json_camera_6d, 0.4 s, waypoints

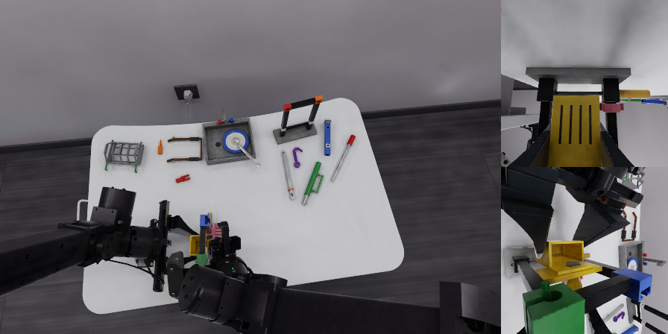R -62 156 624, -31 -25 92, -3 -96 -27, 26. L -112 165 664, 77 22 60, -2 -93 37, 40. Camera 743, 0 -37 -93
{"right": {"position": [-0.062, 0.156, 0.624], "rotation": [-0.950, 0.113, -0.292, -0.032, -0.963, -0.268], "gripper": 0.026}, "left": {"position": [-0.112, 0.165, 0.664], "rotation": [-0.639, 0.302, 0.707, -0.025, -0.927, 0.373], "gripper": 0.040}}

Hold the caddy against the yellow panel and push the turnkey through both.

{"right": {"position": [-0.046, 0.165, 0.585], "rotation": [-0.955, 0.144, -0.258, -0.095, -0.977, -0.193], "gripper": 0.026}, "left": {"position": [-0.112, 0.165, 0.664], "rotation": [-0.640, 0.302, 0.707, -0.026, -0.928, 0.373], "gripper": 0.000}}
